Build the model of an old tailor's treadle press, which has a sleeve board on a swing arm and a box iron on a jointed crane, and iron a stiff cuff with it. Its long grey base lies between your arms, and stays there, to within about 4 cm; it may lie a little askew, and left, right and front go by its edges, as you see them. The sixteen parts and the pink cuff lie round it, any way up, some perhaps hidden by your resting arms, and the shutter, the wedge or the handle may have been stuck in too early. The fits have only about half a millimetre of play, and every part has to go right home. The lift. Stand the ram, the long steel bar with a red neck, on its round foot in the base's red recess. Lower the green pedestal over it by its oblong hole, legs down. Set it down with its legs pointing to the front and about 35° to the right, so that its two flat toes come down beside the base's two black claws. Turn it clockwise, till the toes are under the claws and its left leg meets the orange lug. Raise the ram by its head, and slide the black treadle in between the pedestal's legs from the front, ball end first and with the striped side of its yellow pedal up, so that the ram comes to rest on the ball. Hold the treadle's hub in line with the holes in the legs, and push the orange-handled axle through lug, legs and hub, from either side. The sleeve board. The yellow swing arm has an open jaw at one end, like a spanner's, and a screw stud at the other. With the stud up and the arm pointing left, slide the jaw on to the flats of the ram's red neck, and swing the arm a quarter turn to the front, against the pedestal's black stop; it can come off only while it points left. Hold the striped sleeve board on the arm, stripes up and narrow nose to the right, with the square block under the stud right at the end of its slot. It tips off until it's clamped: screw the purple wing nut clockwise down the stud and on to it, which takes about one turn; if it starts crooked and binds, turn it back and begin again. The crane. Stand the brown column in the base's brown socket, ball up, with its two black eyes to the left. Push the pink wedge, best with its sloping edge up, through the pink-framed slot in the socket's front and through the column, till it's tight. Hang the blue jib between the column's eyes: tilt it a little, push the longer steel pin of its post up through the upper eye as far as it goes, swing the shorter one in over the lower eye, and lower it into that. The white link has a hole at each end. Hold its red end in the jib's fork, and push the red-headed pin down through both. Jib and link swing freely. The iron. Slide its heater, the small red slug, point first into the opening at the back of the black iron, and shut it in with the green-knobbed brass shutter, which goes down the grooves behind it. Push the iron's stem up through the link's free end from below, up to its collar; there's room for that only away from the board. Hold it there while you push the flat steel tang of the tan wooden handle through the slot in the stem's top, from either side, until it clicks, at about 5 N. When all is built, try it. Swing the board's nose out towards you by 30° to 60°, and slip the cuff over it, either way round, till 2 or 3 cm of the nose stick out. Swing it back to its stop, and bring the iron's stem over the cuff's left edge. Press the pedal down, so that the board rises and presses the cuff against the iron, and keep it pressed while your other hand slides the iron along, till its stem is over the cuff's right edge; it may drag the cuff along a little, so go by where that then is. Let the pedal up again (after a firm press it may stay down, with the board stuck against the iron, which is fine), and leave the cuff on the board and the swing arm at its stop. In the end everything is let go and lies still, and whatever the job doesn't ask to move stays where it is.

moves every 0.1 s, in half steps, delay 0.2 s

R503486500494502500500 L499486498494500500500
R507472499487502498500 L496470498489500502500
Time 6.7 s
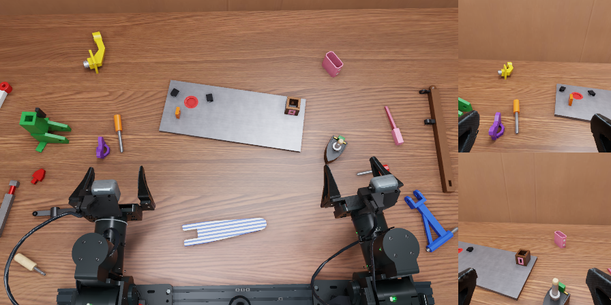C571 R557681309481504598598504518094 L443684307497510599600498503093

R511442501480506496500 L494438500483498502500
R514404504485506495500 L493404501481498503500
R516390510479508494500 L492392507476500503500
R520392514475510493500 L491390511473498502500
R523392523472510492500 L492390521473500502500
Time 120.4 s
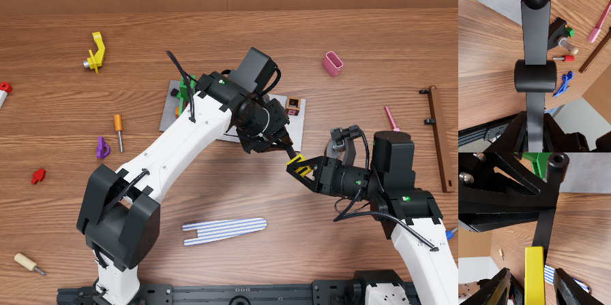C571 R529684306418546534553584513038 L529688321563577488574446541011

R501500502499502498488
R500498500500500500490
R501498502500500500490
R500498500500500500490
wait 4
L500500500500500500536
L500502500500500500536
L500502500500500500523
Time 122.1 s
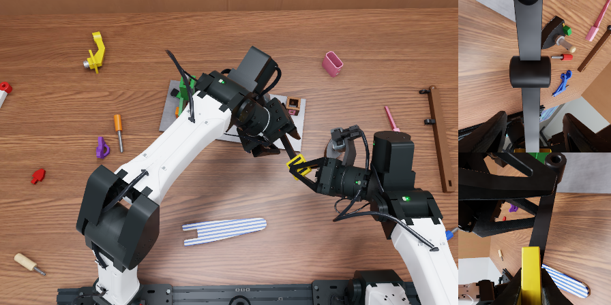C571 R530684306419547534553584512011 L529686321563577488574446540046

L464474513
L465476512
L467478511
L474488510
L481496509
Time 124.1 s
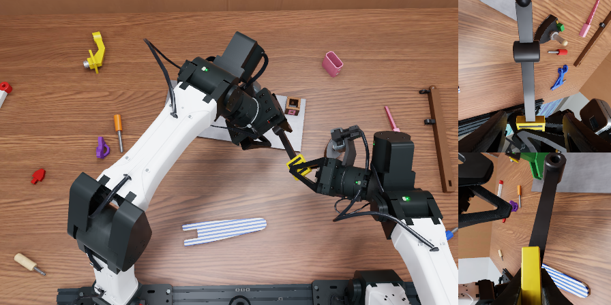C571 R530684306419547534553584512011 L524678322564576488573445539046

L494506502
L497506500
L497506500
L497506500
L497506500
L498506501
L498506501
L500506500
L500506500
R493498501498502501490 L489504509501502504489
R487496503500504503490 L479504518507506508489
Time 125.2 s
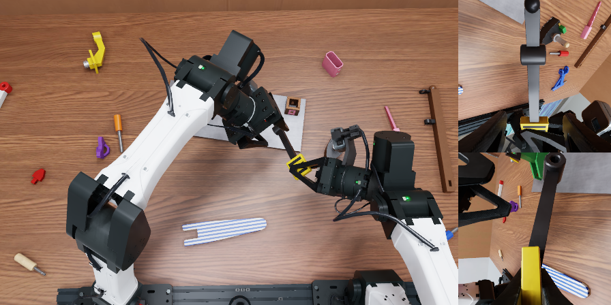C571 R530684306419547534553584512011 L523678322563576489573445540046

R476494505500506506490 L465506536515510514495
R469500504495510507490 L454518548518512521500
R457514500486516512490 L444534560522516531500
R451528498481522514490 L435544568524520537500
R469538495475520511490 L452544555521516530500
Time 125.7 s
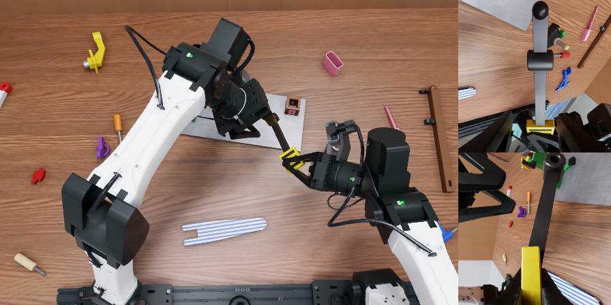C571 R523678309417540538550584520011 L515674326558581491579448533036

R466540501474526512490 L448542556522516528500
R453538507476530515490 L440540556522518534500
R461538505478526511490 L450538549518514530500
R462552512471530512490 L442540556519516531500
R452554518475534514490 L437540558519518534500
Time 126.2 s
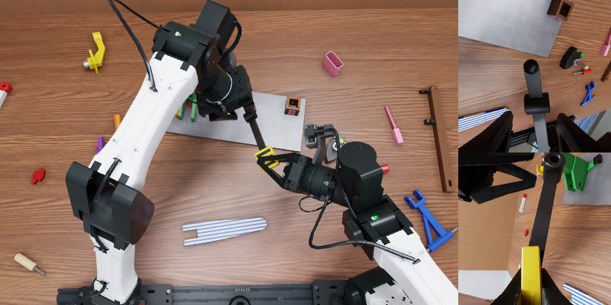C571 R511677308415532542540591513011 L505676336545590499588456517036

R461554513477530510490 L446538550515514529500
R464562516474534510490 L443540553516514531500
R457558521479538513490 L440540553518516535500
R462558517481532511490 L444538549515514532500
R465568520478536508490 L440538550513514533500
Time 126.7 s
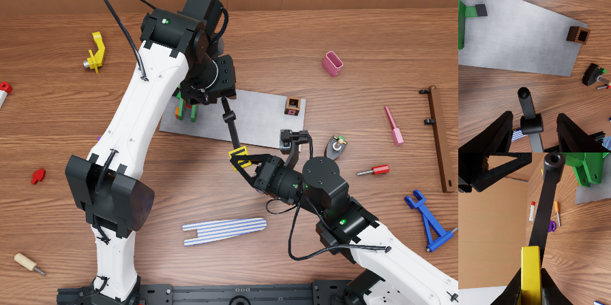C571 R496678310417523550529596504011 L496677344533594507594467504036

R459564523481538511490 L439538551515514535500
R458560518482536510490 L442538549513514533500
R457552524485536513490 L443538547515512532500
R450536531490538519490 L447536549514512531500
R448536529492536518490 L449536545512512529500
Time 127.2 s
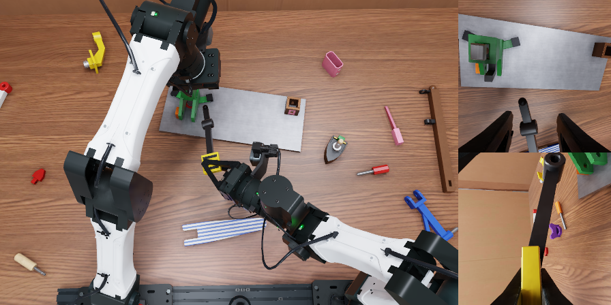C571 R484688311423521560520598491011 L486678352520597517598481493036

R450546528489538518490 L455538540508510527500
R454546527489538518490 L462538536507508523500
R457544524490536516490 L467540529503506521500
R483534520494528511490 L474540522499502517500
R492532518494526508490 L478542517498502515500
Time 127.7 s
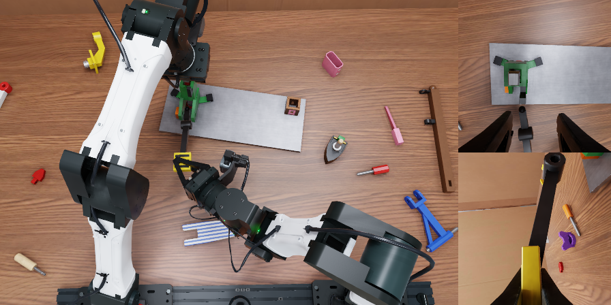C571 R468694314431514571505599485011 L479678358511596525599492485036

R493534517495522507490 L482542519496500514500
R488538511495518507490 L482542519496500514500
R492540507495516504490 L482542516495500512500
R498532507497514503490 L483538514496500511500
R502528506498510501490 L486534515498498510500
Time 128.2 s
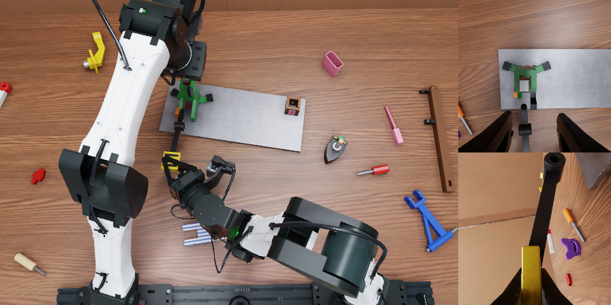C571 R463698316437512577498598483011 L477679359508596526598496483036

R507530505499508498490 L489534512497498508500
R507536502497506497490 L489536509495498510500
R507536502497506497490 L489536509495498510500
R504536502500506497490 L489536509495498510500
R506528500500506497490 L491536508495498510500
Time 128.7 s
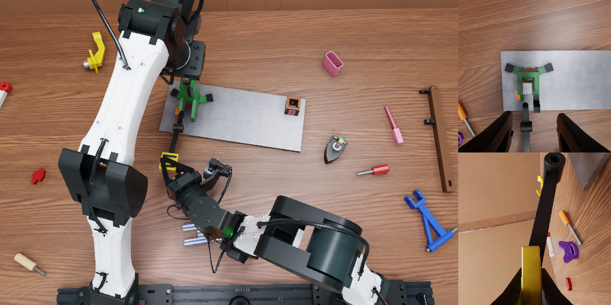C571 R462701317439511578496598482011 L477678360508596527598497482036

R507526499499506496490 L491536508494498508500
R508520501499504496490 L491536508494498508500
R508518501 L491536508494496508500
R508518501 L491536508494496508500
R508520501 L491536508494496508500
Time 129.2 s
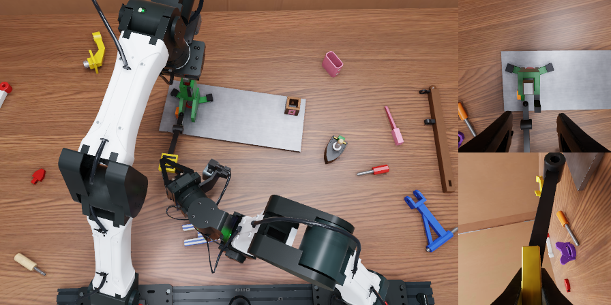C571 R462702317439511579495598483011 L477678360508596527598497482036

R508518501 L491536508494496508500
R508518501 L491536508494496508500
R508520501 L492530507495498507500
R508518501 L494520505
R508518501 L497510503
R508518501 L497506503
R508518501 L498506501
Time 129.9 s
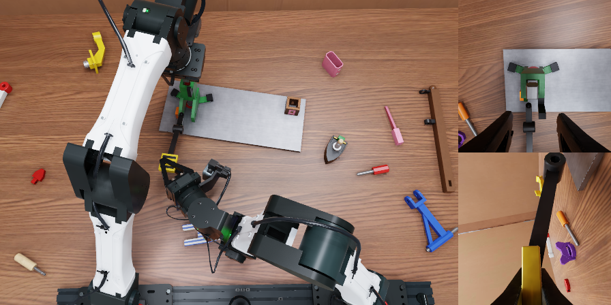C571 R462702317439511579495598483011 L476682361505597525598500483036

R508518501 L498506501
R508518501 L498506501
R508514501 L498506501
R507508499 L498506501
R506506498 L498506501
R504506499 L498506501
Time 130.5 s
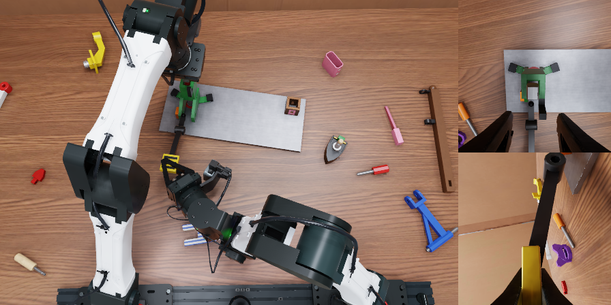C571 R462704317440512579496598482011 L476682361505597525598500483036

R504506499 L500506500
R503506497 L500506500
R503506497 L500506500
R503506497 L500506500
R503506497 L500506500
R503506497 L500506500
R503506497 L500506500
R503506497 L500520503
R503504497 L499536508
R503504497 L498546507497498503500
R503504497 L498542504
R504504499 L498536501
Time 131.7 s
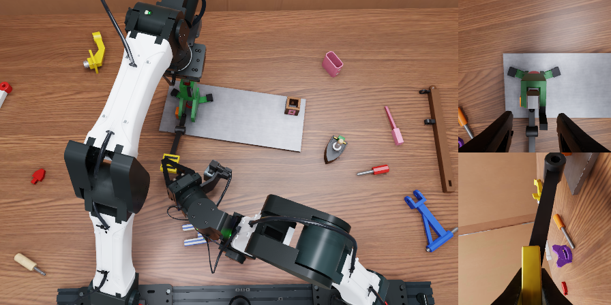C571 R463704317441512580496598483011 L476686363504596527599500483036

R504504499 L498532501
R504504499 L498528501
R504504499 L500526500
R504504499 L500522500
R504504499 L500522500
